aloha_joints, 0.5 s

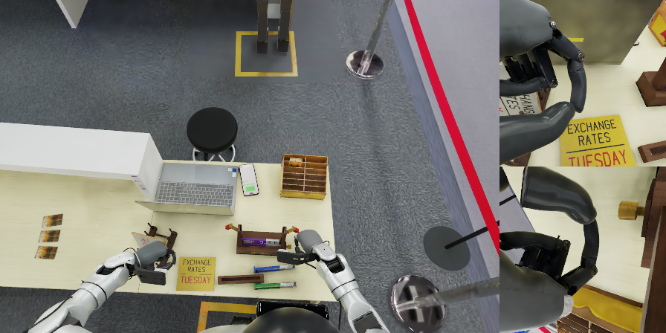R joints -27 -12 34 -66 62 26 4, 422 -127 61, 3 24 -97, 100 1 3, 2, tips 63 101 99, 62 112 139, 46 91 76, 21 106 83, 1 113 79. L joints -24 63 -56 -86 -6 -1 -35, 293 325 206, -21 -58 -79, -91 42 -6, 0, tips 58 -117 75, 55 -127 120, 32 -104 59, 13 -114 66, -8 -116 61. Camera 71 36 1385, 47 3 -88, 6 -100 0
[-0.423, 1.096, -0.984, -1.509, -0.097, -0.012, -0.604, 0.00, 0.058, -0.117, 0.075, 0.055, -0.127, 0.120, 0.032, -0.104, 0.059, 0.013, -0.114, 0.066, -0.008, -0.116, 0.061, -0.463, -0.203, 0.598, -1.160, 1.089, 0.458, 0.072, 0.02, 0.063, 0.101, 0.099, 0.062, 0.112, 0.139, 0.046, 0.091, 0.076, 0.021, 0.106, 0.083, 0.001, 0.113, 0.079]

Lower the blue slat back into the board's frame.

[-0.423, 1.096, -0.984, -1.509, -0.097, -0.012, -0.604, 0.00, 0.058, -0.117, 0.075, 0.055, -0.127, 0.120, 0.032, -0.104, 0.059, 0.013, -0.114, 0.066, -0.008, -0.116, 0.061, -0.281, -0.232, 0.625, -1.458, 1.099, 0.551, 0.185, 0.22, 0.065, 0.099, 0.109, 0.063, 0.115, 0.140, 0.046, 0.091, 0.076, 0.021, 0.106, 0.083, 0.001, 0.113, 0.079]
